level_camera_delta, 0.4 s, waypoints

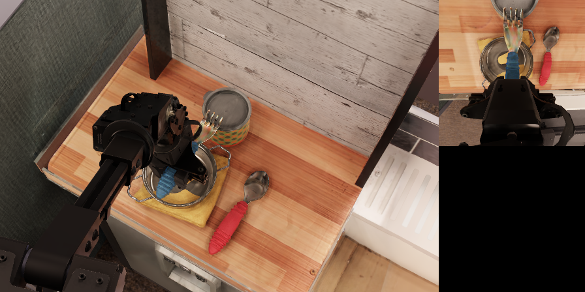R -56 750 298, 7 100 -2, 86 -7 -50, 23. Camera 835, 0 91 41, 100 0 0

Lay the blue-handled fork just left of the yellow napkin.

R420518532496501495477
